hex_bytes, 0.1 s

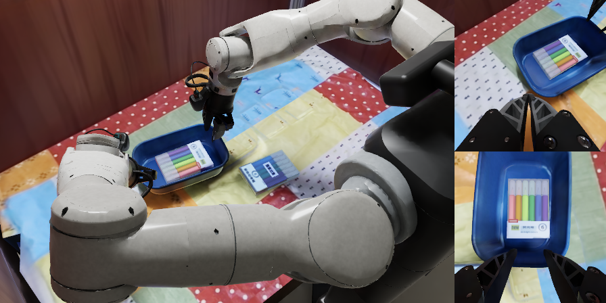R -38 844 750, -22 97 -11, -44 0 90, 44. L -224 819 580, 7 86 50, 100 -3 -9, 0. Camera 933, 0 78 63, 100 0 0

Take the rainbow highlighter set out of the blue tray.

80080080080080080077C88881E8788147DB7FAFFF
